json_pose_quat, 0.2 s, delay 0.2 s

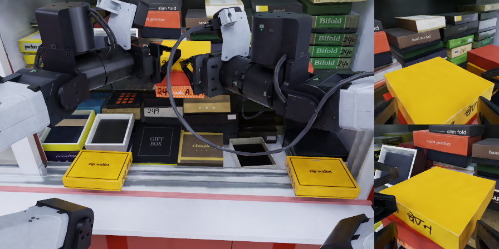R 252 22 315, 78 62 -8, 63 -78 1, 70. L 260 101 333, 81 -59 -2, -59 -81 0, 70. Camera -277 -4 504, 85 9 -53, 10 -99 0
{"right": {"position": [0.252, 0.022, 0.315], "rotation": [0.220, -0.692, -0.248, -0.641], "gripper": 0.070}, "left": {"position": [0.260, 0.101, 0.333], "rotation": [0.215, 0.678, -0.222, 0.667], "gripper": 0.070}}

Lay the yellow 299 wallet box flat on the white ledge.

{"right": {"position": [0.259, 0.023, 0.308], "rotation": [0.216, -0.688, -0.249, -0.647], "gripper": 0.065}, "left": {"position": [0.266, 0.098, 0.311], "rotation": [0.214, 0.688, -0.223, 0.657], "gripper": 0.065}}
